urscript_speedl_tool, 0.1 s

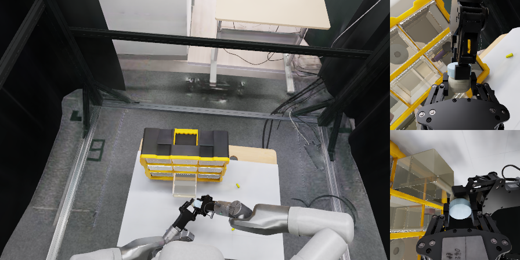R 43 1175 268, -59 76 28, -39 4 -92, 33. L 25 1200 274, 60 -17 78, 70 59 -41, 33. Camera 1346, 2 87 49, 100 -2 0

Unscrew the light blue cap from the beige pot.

speedl(in_tool([0.002, 0.000, -0.008, -0.07, -0.01, -0.70]), a=5) # right
rq_move(255) # right
speedl(in_tool([-0.002, -0.002, 0.002, 0.00, 0.00, 0.00]), a=5) # left
rq_move(255) # left
